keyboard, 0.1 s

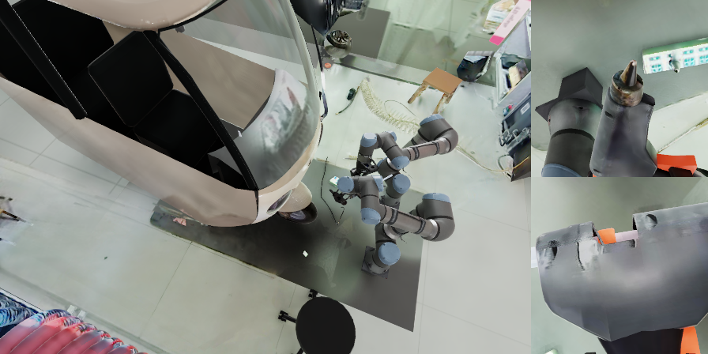R 567 1417 803, 9 97 -24, -94 0 -34, 48. L 490 1330 689, 43 83 35, -64 0 77, 87. Camera 1934, 0 87 50, 100 0 0

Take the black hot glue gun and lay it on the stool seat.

R> x40 L> d9 f16 w7
